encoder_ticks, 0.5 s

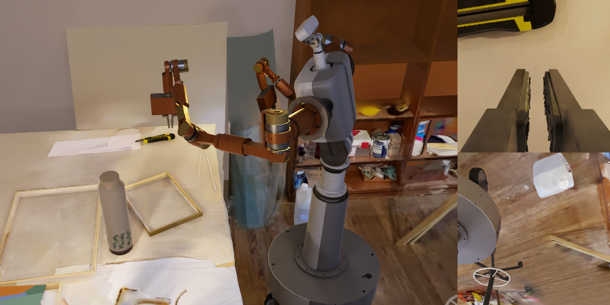R joints 127 -78 -67 -104 11 145 -4, 436 -456 -97, -31 -1 -95, 1 -100 1, 84. L joints -7 94 -50 -52 -50 113 4, 740 105 96, 1 1 -100, -87 -49 -1, 6. Base. Camera -215 1765 1246, 31 -76 -56, -93 -38 0
3492,1156,1290,868,2172,3696,2001,84,1969,3117,1475,1458,1482,3328,2096,6,0,0,2048

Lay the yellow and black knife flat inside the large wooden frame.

3492,1156,1290,868,2172,3696,2001,84,1969,3117,1475,1458,1482,3328,2096,6,9,-7,2015
